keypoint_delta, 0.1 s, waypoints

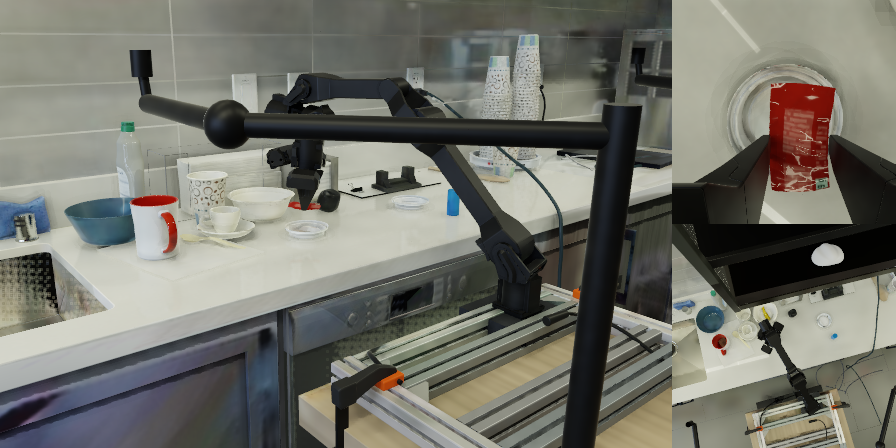R -63 327 1281, -8 99 11, 8 -10 99, 32. Camera 397, 0 28 96, 100 0 0

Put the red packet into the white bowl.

R500498501501500503500501494
